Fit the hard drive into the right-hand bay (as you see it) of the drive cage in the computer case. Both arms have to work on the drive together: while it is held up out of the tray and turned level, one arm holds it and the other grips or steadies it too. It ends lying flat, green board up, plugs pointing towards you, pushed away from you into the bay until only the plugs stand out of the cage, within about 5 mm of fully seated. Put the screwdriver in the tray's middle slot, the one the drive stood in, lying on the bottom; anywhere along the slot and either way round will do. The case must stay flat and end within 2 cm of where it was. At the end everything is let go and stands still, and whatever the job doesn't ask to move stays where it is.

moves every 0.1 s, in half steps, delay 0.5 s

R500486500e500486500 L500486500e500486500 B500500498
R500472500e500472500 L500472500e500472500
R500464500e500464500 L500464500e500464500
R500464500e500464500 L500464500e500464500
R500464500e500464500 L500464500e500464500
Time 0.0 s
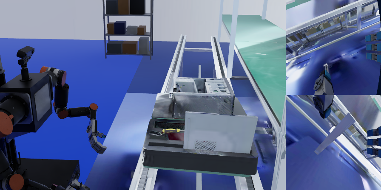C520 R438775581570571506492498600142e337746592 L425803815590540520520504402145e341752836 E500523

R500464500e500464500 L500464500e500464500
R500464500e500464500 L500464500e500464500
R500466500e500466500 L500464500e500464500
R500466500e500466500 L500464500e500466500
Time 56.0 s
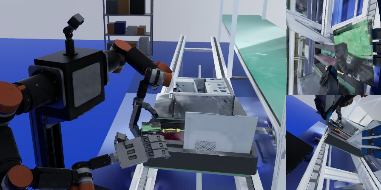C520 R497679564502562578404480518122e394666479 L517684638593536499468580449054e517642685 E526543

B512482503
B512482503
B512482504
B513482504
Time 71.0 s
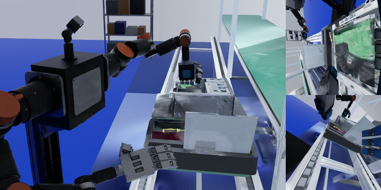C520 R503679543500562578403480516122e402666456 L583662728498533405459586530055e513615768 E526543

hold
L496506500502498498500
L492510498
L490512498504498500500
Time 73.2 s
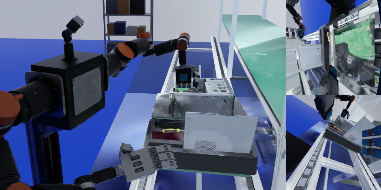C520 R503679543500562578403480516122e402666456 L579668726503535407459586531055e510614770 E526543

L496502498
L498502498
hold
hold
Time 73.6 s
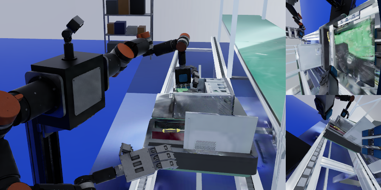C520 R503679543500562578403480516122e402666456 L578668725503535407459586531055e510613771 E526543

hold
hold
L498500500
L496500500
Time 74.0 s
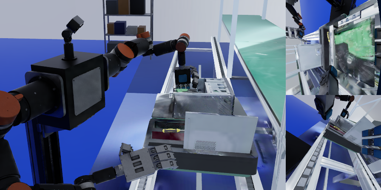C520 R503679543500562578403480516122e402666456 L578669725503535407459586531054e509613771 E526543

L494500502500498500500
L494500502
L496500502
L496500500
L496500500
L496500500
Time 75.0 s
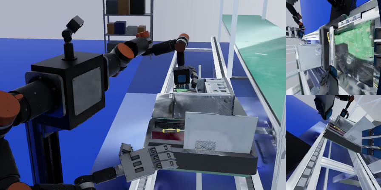C520 R503679543500562578403480516122e402666456 L576669725504535407459586531054e508612772 E526543

L494500500
hold
L498500500
L496500502
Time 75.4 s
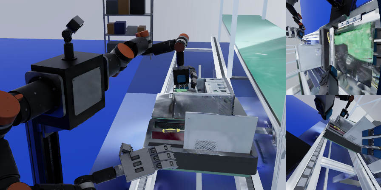C520 R503679543500562578403480516122e402666456 L575669725504535407459586531054e507611772 E526543

L494500502
L494500500
L496500500
L496498500
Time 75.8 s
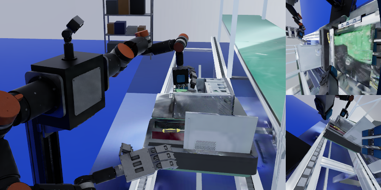C520 R503679543500562578403480516122e402666456 L575669725504535407459586531054e507611772 E526543

L496498500
hold
hold
hold
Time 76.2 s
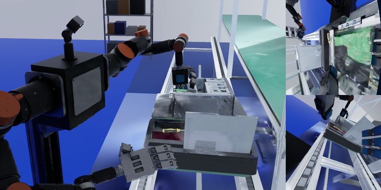C520 R503679543500562578403480516122e402666456 L574669725504535407458586531054e506610773 E526543

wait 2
L500500498
L500500496
L500500494
L500500496
L500500496
L498498494
L498498494
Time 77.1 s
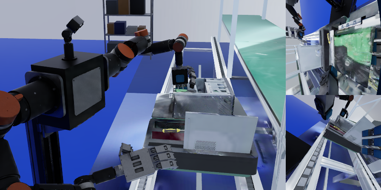C520 R503679543500562578403480516122e402666456 L573669724504536407458586531054e506610773 E526543

L500500496500502500500
L500500496
L500498496
L500500494
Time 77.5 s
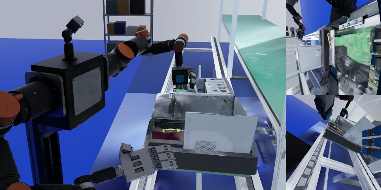C520 R503679543500562578403480516122e402666456 L573669724504536407458586531054e507611772 E526543

L500500494
hold
hold
hold
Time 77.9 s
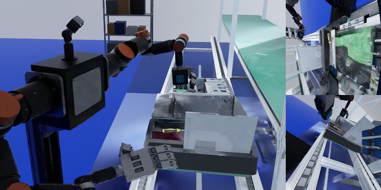C520 R503679543500562578403480516122e402666456 L573669723503536407459585531054e507611772 E526543

hold
L508498504
L516498510498498500500
L520500507
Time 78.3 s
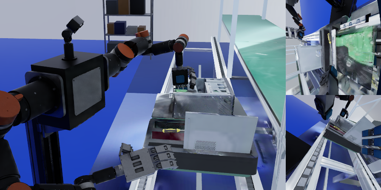C520 R503679543500562578403480516122e402666456 L574669723503536407459585531054e508612772 E526543

L522500503
L522500499
L518500499
L516500498
L516500496500500502500
L516500496
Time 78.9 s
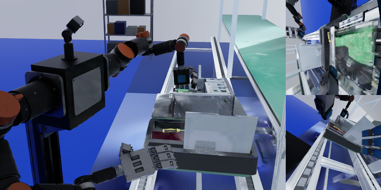C520 R503679543500562578403480516122e402666456 L578669724504535406458586530054e510613771 E526543

L514500496
L512500498
L512500498
L510500498
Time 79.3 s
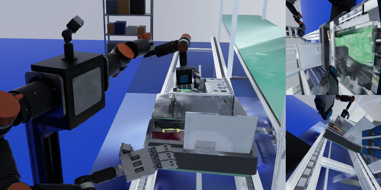C520 R503679543500562578403480516122e402666456 L581669724503535406458585530054e512616769 E526543

L508500498
L508500498
L506498498
L504500498
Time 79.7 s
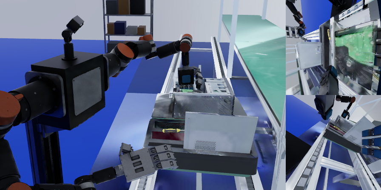C520 R503679543500562578403480516122e402666456 L584669723503535406458585530055e515618766 E526543

L506500500
L506500500
L506500498
L504502498
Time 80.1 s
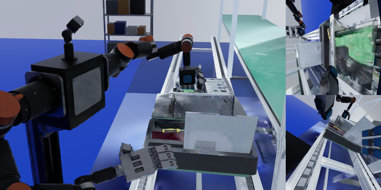C520 R503679543500562578403480516122e402666456 L585669723503535406458585530055e516619765 E526543

L504502500
L504500500
L504500498
L504500498
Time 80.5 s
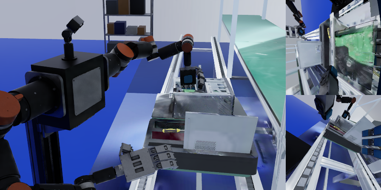C520 R503679543500562578403480516122e402666456 L587669723503535406458585530055e517620764 E526543

L506500500
L506500500
L504500498
L504502498
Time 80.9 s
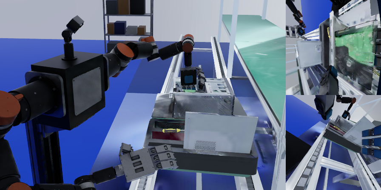C520 R503679543500562578403480516122e402666456 L587670723503535406458585530055e518620764 E526543

hold
hold
hold
hold
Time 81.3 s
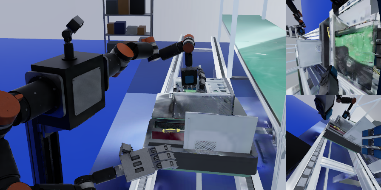C520 R503679543500562578403480516122e402666456 L588670723503535406458585530055e519621763 E526543

hold
L500500502
L500502502
L500504500
L500504500
L500504500
L500504500
L500504502500498500500
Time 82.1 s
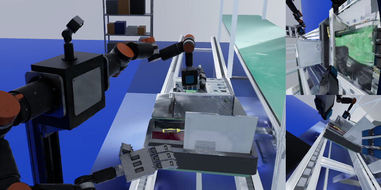C520 R503679543500562578403480516122e402666456 L589670723503535406458585530055e519621763 E526543

L500506502
L500504502
L500504500
L500504500
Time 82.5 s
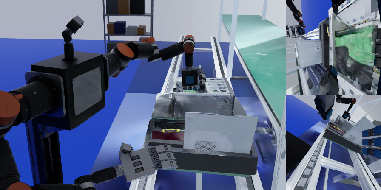C520 R503679543500562578403480516122e402666456 L589671723504535406458585530055e519621763 E526543

hold
L500504502
L500506502
L500504502
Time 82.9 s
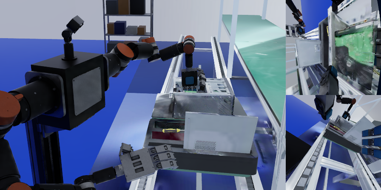C520 R503679543500562578403480516122e402666456 L589672723504535406457585530055e519622763 E526543

L500504500
L500500500
L500500500
hold
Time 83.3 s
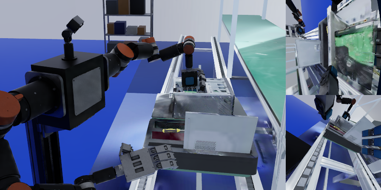C520 R503679543500562578403480516122e402666456 L589673723504535406457585530055e518622763 E526543

L500498500
L500496502
hold
hold
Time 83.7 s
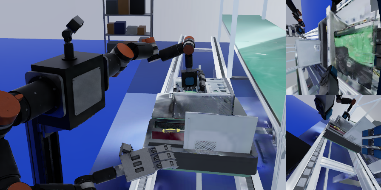C520 R503679543500562578403480516123e402666456 L589673723504535406457585530054e518622763 E526543

hold
hold
L504494496504500500500
L510488494508502502500
L508492494
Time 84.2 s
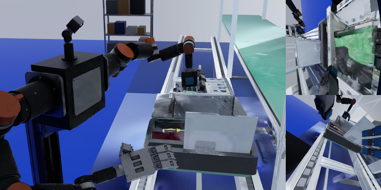C520 R503679543500562578403480516123e402666456 L589672723504535406457585530054e519622762 E526543

L502496496
hold
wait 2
L502500498
L504500498500498498500
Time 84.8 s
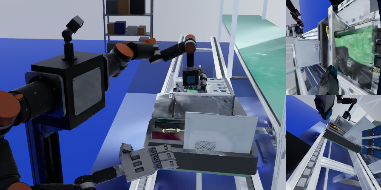C520 R503679543500562578403480516123e402666456 L590671722503538408457584533054e521623760 E526543

L506500498
L504500500
L504500498500500498500
L506500498
L506500500
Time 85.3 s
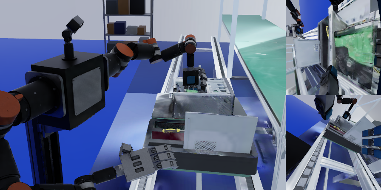C520 R503679543500562578403480516123e402666456 L591671722504538408457584533054e521623760 E526543

L504498498500500498500
L504498498
L504500500
L506500498500500498500
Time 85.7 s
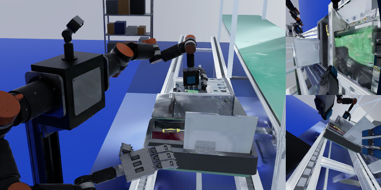C520 R503679543500562578403480516123e402666456 L591671722505538408458585533054e521623760 E526543

L506500498
L504500500
L504498500500500498500
L506498498
